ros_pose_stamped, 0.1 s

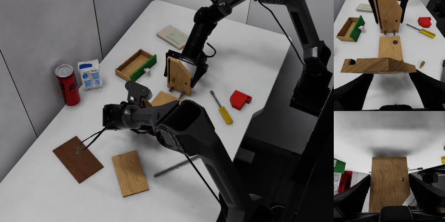R 386 -121 61, 4 80 -60, -100 5 0, 88. L 398 78 66, -4 -67 -74, -100 5 0, 88. Camera -14 731 1023, 30 -57 -77, -89 -46 0
right_pose: {position: {x: 0.3856, y: -0.1212, z: 0.0610}, orientation: {x: -0.617, y: 0.647, z: 0.307, w: 0.325}}
right_gripper: {position: 0.0880}
left_pose: {position: {x: 0.3977, y: 0.0781, z: 0.0663}, orientation: {x: 0.643, y: -0.677, z: 0.245, w: 0.260}}
left_gripper: {position: 0.0880}

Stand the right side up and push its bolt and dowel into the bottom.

right_pose: {position: {x: 0.3859, y: -0.1177, z: 0.0611}, orientation: {x: -0.617, y: 0.647, z: 0.309, w: 0.325}}
right_gripper: {position: 0.0740}
left_pose: {position: {x: 0.3976, y: 0.0781, z: 0.0662}, orientation: {x: 0.643, y: -0.677, z: 0.246, w: 0.261}}
left_gripper: {position: 0.0814}
